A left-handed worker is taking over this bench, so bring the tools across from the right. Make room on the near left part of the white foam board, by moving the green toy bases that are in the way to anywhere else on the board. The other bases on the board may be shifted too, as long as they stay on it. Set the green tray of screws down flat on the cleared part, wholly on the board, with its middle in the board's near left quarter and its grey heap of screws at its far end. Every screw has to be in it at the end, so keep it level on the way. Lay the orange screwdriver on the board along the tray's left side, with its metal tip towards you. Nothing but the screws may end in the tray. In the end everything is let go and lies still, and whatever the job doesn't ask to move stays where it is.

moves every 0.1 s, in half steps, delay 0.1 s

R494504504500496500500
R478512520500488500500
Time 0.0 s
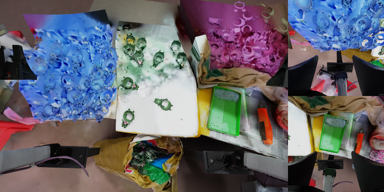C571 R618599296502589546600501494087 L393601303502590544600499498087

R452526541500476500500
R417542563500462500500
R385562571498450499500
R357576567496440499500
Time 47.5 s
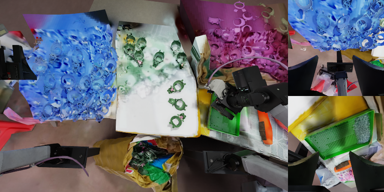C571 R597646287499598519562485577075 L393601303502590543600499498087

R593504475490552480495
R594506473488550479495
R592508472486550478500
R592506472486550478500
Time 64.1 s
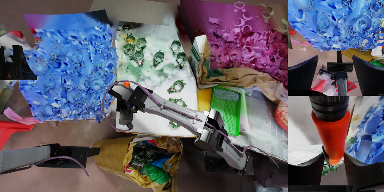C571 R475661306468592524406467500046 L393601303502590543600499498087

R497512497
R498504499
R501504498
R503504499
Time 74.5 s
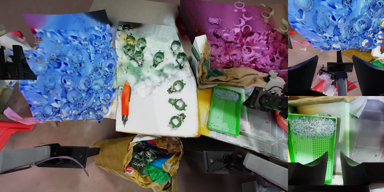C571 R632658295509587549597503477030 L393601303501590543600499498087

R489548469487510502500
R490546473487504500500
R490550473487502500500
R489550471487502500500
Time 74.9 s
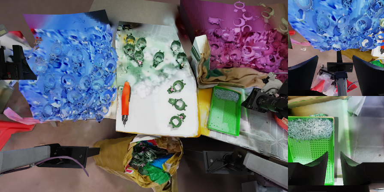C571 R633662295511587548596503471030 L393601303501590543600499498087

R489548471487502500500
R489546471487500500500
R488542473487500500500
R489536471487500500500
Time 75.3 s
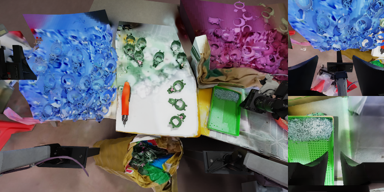C571 R633665295511587547596503471030 L393601303501590543600499498087

R488532473487500500500
R488530473489500501500
R490530473489500501500
R490528473490500499500
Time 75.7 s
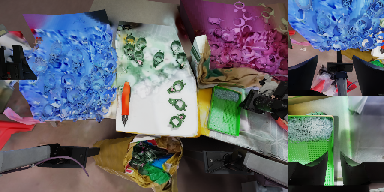C571 R633666294511588547596503471030 L393601303501590543600499498087

R493522478490500499500
R496512488494500498500
R500506494
R499504496
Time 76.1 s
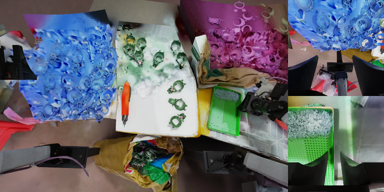C571 R632669291512589543596502471030 L393601303501590543600499498087

hold
hold
hold
R500500500500500500470
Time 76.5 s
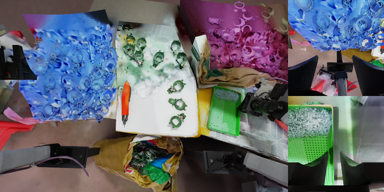C571 R632669291512590543596501471030 L393601303501590543600499498087

R500498500500500500470
R499498502500500500488
hold
hold
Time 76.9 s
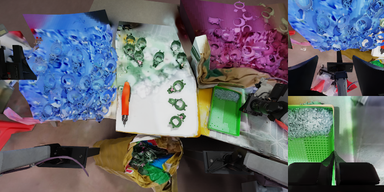C571 R631669291512590543596502470002 L393601303501590543600499498087

hold
R499480497499496502499
R497462497501492503499
R496434499505488504499
R501408509509484503499
R506416525516486501499
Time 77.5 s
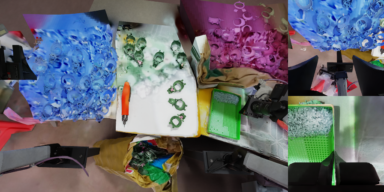C571 R629668286508593535596502472002 L393601303501590543600499498087

R513430542524490498499
R509444541525494500499
R505452535523496501499
R505452535522496503499
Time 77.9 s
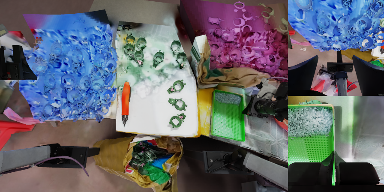C571 R630664285507593535597501476002 L393601303501590543600499498087

R503454535522498503499
R502460532518498502499
R499474521512498502499
R499490510
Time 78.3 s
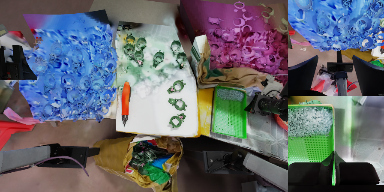C571 R631659289507590542597503478002 L393601303501590543600499498087

R499498504
hold
hold
hold
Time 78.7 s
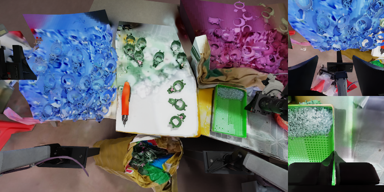C571 R630658290505590544597505478002 L393601303501590543600499498087

R486474504500496500499
R472450507500490500499
R442422514503480499499
R419408521503474497499
R409430518503480499499
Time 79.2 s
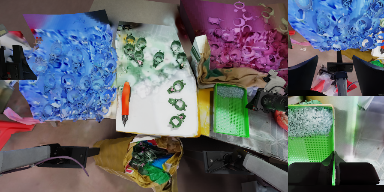C571 R624650291502590543599505486002 L393601303501590543600499498087

R415456513501492498499
R422478505
R448490499494506498499
R449494500497510497499
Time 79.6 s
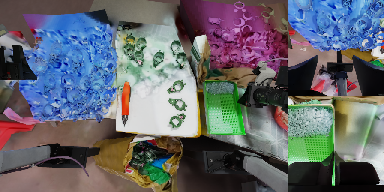C571 R609641294495589545600506498002 L393601303501590543600499498087

R442496502499510496499
R425498502499506496499
R449498502499508496499
R450500504499510496499
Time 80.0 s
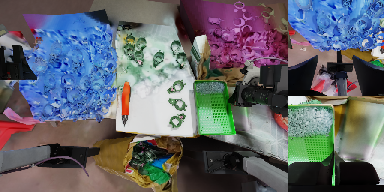C571 R597641294494590544600507500002 L393601303501590543600499498087

R442500508500512494499
R427504509498510495499
R449508508498510495499
R451510509498512493499
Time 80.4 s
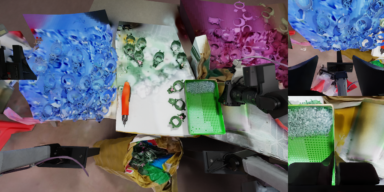C571 R583640294492589544600508502002 L393601303501590543600499498087

R446510511499510491499
R430508514498508493499
R450510510498510493499
R449508512501512492499
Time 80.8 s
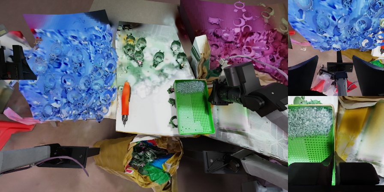C571 R573640295492590544600508503002 L393601303501590543600499498087

R444508517501510490499
R428510520501508492499
R450512517501510492499
R452512517501510490499
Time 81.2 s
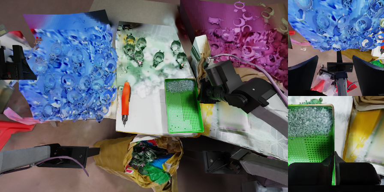C571 R562640297492590543600508503002 L393601303501590543600499498087

R447510520502510488499
R428510524503508491499
R449510519503508491499
R451510521503510491499
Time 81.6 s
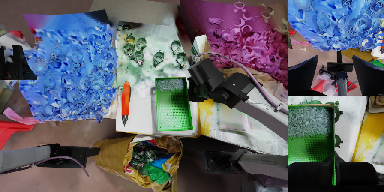C571 R550640299492590542600507503002 L393601303501590543600499498087

R445510526504510489499
R428512530506508489499
R448514522506506489499
R451522521506508489499
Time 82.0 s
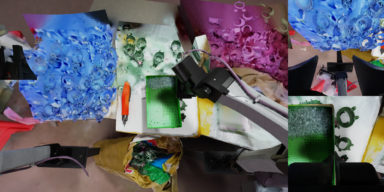C571 R537641302492591542600507503002 L393601303501590543600499498087

R447526524506508487499
R431532529506506487499
R453530520506506489499
R474548514506506489499
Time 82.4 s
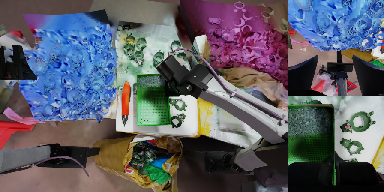C571 R528643305493591541600506503002 L393601303501590543600499498087

R489558513508508490499
R489566515508508490499
R499576504503506484499
R508578494500504481499
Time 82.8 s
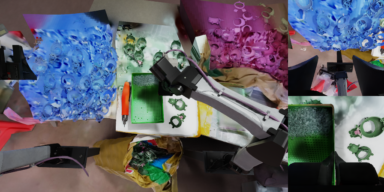C571 R522647308491589544600509502002 L393601303501590543600499498087

R517576493498504480499
R519566494499506483499
R520560496501506484499
R521558494501506484499
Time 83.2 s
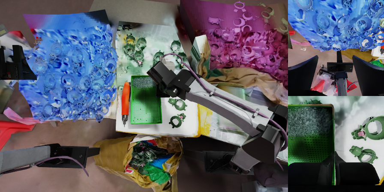C571 R521652308491590543600508502002 L393601303501590543600499498087

R522560493501504484499
R523562493499504483499
R523560493500504481499
R523552493500504481499
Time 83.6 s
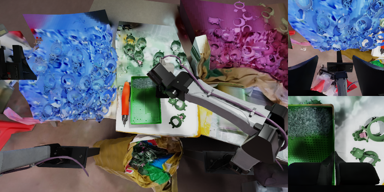C571 R521655308491590544600509502002 L393601303501590543600499498087

R523548493501504484499
R523542493501504484499
R523540493501504484499
R523538493501504484499
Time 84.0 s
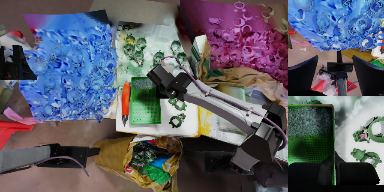C571 R521657308492590543600508502002 L393601303501590543600499498087

R523538493501504484499
R521532494501504485499
R513522498501504490499
R506510500502502494499
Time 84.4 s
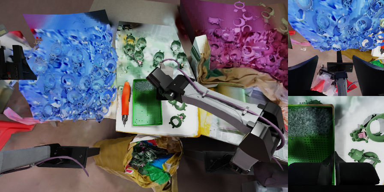C571 R523660307497590543600503501002 L393601303501590543600499498087

R506506500
R506506500
R506506502
R506504502
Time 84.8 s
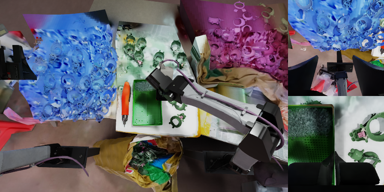C571 R523661306498590544600503500002 L393601303501590543600499498087

R506504502
R504504501
R504504501
R504504501
R504504501
R504502501
R504502501
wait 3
R503500499501500498523
R501500498501500498523
R501500498498500499517
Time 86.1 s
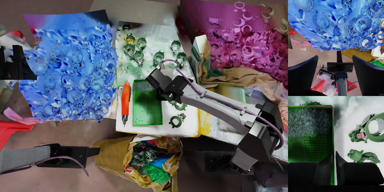C571 R524661307499589545600501500015 L393601303501590543600499498087

R498502495
R496502494
R494502494
R494478494
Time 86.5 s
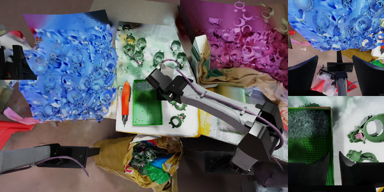C571 R524661307500589545600500500024 L393601303501590543600499498087

R493452496
R489418502501500509500
R485396506505500510500
R507382486506500513517
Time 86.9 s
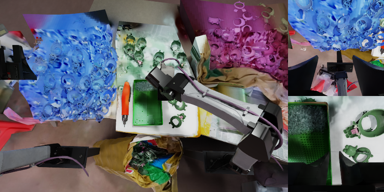C571 R526656305505591541600495500024 L393601303501590543600499498087

R525372470509500516517
R544364452509500516527
R559368440509500516518
R559396438507500511522
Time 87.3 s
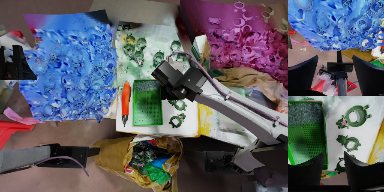C571 R532641300502591542600497500052 L393601303501590543600499498087

R554420442504500508513
R529452464502500507507
R512472479502500507500
R503484486
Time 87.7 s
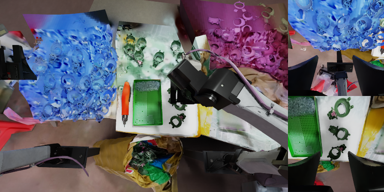C571 R540629293501590544600499500069 L393601303501590543600499498087

R502488488
R502486488
R499486489
R498488493
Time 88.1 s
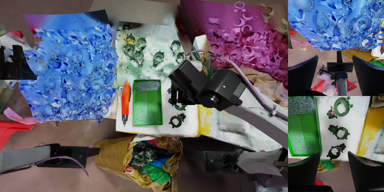C571 R540629292500590544600500500069 L393601303501590543600499498087

R499494496
hold
hold
hold
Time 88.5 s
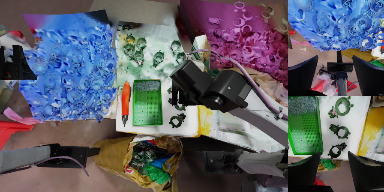C571 R540628292498590544600502500069 L393601303501590543600499498087

hold
hold
hold
hold
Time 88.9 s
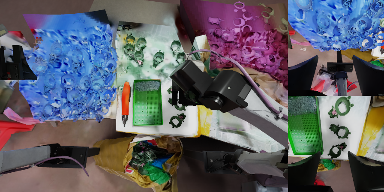C571 R540628292498590544600502500069 L393601303501590543600499498087

hold
hold
hold
hold
